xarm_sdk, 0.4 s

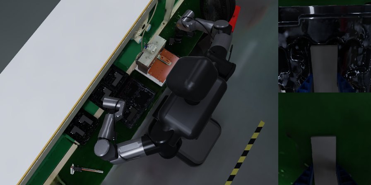R 270 -502 12, 0 -1 -100, -44 90 -1, 31. L 308 197 97, 0 0 -100, 100 -2 0, 31. Camera 139 212 1341, 9 -14 -99, -82 -57 0
right.set_servo_cartesian([270.3, -501.9, 12.2, -179.7, -0.1, -154.1])
right.set_gripper_position(261)
left.set_servo_cartesian([308.3, 197.3, 96.7, 179.9, 0.0, 88.8])
left.set_gripper_position(263)

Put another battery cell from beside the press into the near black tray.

right.set_servo_cartesian([270.2, -501.8, 12.2, -179.7, -0.1, -153.9])
right.set_gripper_position(169)
left.set_servo_cartesian([307.0, 195.8, 94.6, 179.9, 0.0, 88.6])
left.set_gripper_position(389)
